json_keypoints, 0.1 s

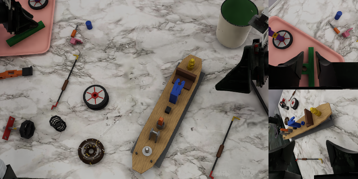R 305 -187 99, 21 87 -44, 61 -47 -64, 87. L 527 374 52, 55 -68 -48, -78 -63 -2, 31. Camera 1 -1 697, 41 6 -91, 4 -100 -5
{"right": {"points": [279.2, -291.4, 151.6, 272.0, -161.5, 133.1, 337.7, -211.6, 65.2]}, "left": {"points": [460.9, 455.7, 109.6, 507.5, 358.5, 51.2, 547.1, 390.3, 52.0]}}

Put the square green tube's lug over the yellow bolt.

{"right": {"points": [279.1, -291.4, 151.8, 272.0, -161.5, 133.2, 337.7, -211.8, 65.2]}, "left": {"points": [464.7, 451.1, 90.7, 510.2, 353.4, 32.2, 550.1, 385.3, 32.1]}}
